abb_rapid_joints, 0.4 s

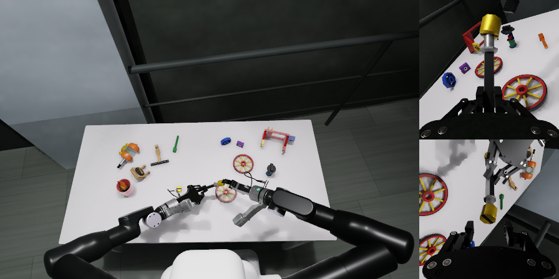R joints 109 70 -127 -128 -19 1 16, 389 -99 210, 47 60 -64, 23 62 75, 40. L joints -57 60 100 -111 -29 -8 9, 400 5 131, 50 -83 -25, -83 -37 -42, 12. Camera 50 -2 1277, 46 -3 -89, -6 -100 0
T_ROB_R: MoveAbsJ [109.2,70.1,-126.7,-128.3,-19.1,1.4,15.7], vmax, fine, tool0;
T_ROB_R: g_MoveTo 40.3;
T_ROB_L: MoveAbsJ [-56.9,59.9,100.3,-111.4,-28.6,-7.6,8.7], vmax, fine, tool0;
T_ROB_L: g_MoveTo 11.8;

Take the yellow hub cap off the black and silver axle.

T_ROB_R: MoveAbsJ [106.4,68.1,-125.7,-127.2,-20.3,1.9,13.3], vmax, fine, tool0;
T_ROB_R: g_MoveTo 40.5;
T_ROB_L: g_MoveTo 0.0;
